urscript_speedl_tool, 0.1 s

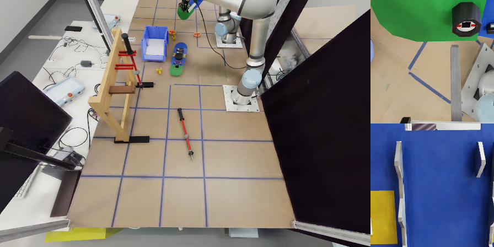R 117 515 1421, 20 -32 -93, -69 -71 10, 69. L 61 537 1232, 36 81 47, 69 -57 44, 72. Camera 914, 3 88 47, 100 -3 0

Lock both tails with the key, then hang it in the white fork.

speedl(in_tool([0.000, 0.000, 0.000, 0.00, 0.00, 0.00]), a=5) # right
rq_move(168) # right
speedl(in_tool([0.000, 0.000, 0.000, 0.02, 0.03, 0.01]), a=5) # left
rq_move(162) # left
